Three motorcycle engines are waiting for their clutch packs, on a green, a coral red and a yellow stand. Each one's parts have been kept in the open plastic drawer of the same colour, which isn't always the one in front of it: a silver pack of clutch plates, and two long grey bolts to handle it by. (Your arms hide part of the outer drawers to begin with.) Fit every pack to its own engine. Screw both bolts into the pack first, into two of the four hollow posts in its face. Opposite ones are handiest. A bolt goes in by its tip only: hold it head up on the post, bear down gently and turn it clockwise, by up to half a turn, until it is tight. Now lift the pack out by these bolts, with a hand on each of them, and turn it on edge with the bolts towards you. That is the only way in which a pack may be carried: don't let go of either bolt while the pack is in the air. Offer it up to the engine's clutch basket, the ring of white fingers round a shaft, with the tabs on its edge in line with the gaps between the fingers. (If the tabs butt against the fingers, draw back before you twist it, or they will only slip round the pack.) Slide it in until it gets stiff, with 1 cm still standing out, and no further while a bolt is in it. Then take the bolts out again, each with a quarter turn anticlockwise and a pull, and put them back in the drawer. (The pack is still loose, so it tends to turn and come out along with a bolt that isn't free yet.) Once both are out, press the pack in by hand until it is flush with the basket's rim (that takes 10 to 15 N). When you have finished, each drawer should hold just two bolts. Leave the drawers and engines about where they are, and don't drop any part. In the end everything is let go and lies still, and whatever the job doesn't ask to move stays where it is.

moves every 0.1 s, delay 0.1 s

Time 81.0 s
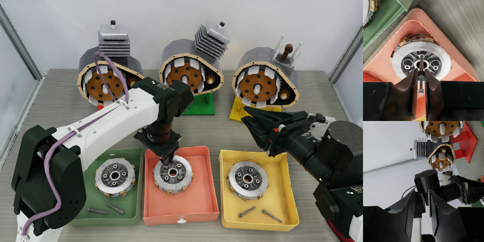C553 R541609337455516588489596476018 L491657336485599508564504576010

L501509498501521501491
L501509498501524501491
L501509498501526501491
L501509498501527501491
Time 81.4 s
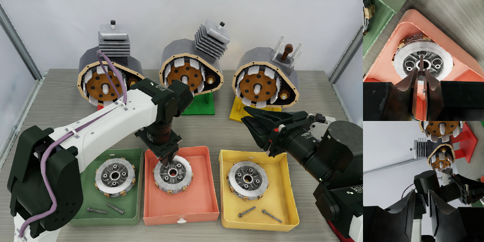C553 R541609337455516588489596476018 L491658336488599511577502563010

L501509497501528502491
L501509497500528502491
L501508497500528502491
L501508496501528502491
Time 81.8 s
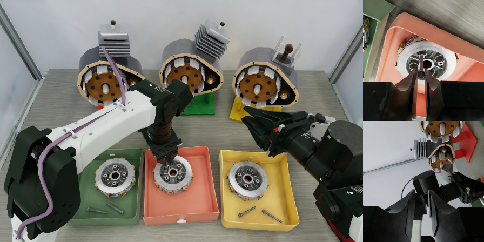C553 R541609337455516588489596476018 L491658336491599514589502546010

L501508496501528502491
L501508496501529502491
L501508496500522502491
L501508496500515502491
